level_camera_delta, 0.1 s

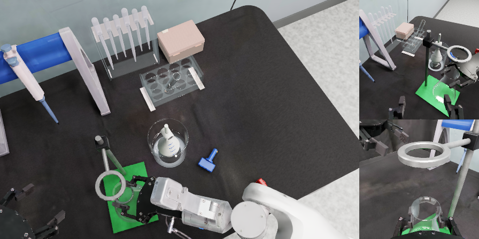R -113 629 100, -94 26 24, 25 1 97, 39. L -239 540 68, 51 50 70, 81 0 -59, 70. Camera 765, 0 92 39, 100 0 0

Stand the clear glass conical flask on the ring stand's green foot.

R494505498500500500461 L500500500500500500500
